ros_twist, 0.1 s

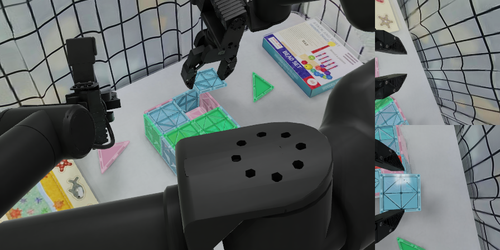R 508 -90 102, 22 2 -97, -18 -98 -6, 74. L 542 169 160, 69 -32 -64, -42 -91 0, 40. Camera -108 381 872, 53 -36 -77, -56 -83 0

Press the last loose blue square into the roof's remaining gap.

right_twist: {linear: {x: -0.022, y: 0.033, z: 0.015}, angular: {x: -0.01, y: -0.01, z: 0.10}}
right_gripper: {position: 0.064}
left_twist: {linear: {x: 0.000, y: 0.000, z: 0.000}, angular: {x: 0.00, y: 0.00, z: 0.00}}
left_gripper: {position: 0.040}
